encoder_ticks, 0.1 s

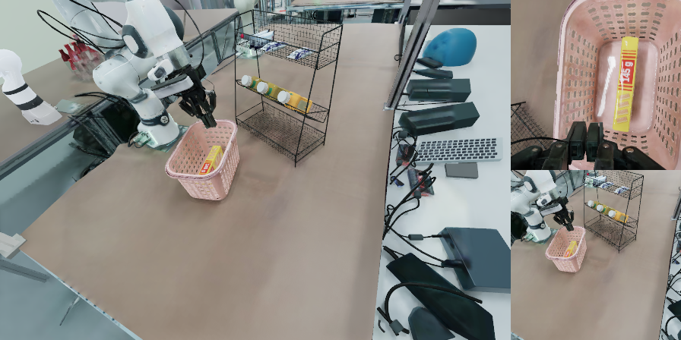R joints -11 -35 -1 -163 -1 145 63, 398 -78 227, 28 -5 -96, -92 -29 -26, 0. Camera 845 -544 655, -36 56 -75, 90 42 -12
1927,1648,2037,188,2040,3698,2768,0

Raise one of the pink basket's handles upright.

1910,1584,2173,180,1998,3581,2905,0
